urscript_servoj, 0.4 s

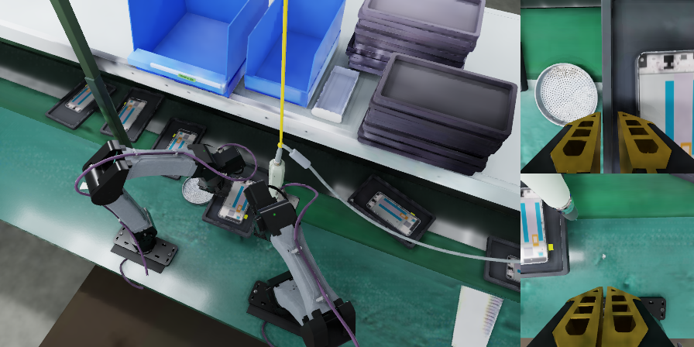R joints 48 49 55 -82 16 46, 128 -154 175, 37 0 -93, 1 -100 0, 0. L joints -40 83 53 -49 -15 -40, 238 88 80, 32 8 -95, 4 -100 -7, 14. Camera -320 -292 1152, 51 22 -83, 40 -92 0
servoj([0.8424, 0.8488, 0.9593, -1.4231, 0.2802, 0.7999]) # right
rq_move(254) # right
servoj([-0.6951, 1.4419, 0.9232, -0.8553, -0.2676, -0.7032]) # left
rq_move(217) # left

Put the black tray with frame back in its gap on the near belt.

rq_move(251) # right
servoj([-0.5645, 1.6227, 1.0787, -0.7181, -0.2017, -0.5309]) # left
rq_move(255) # left
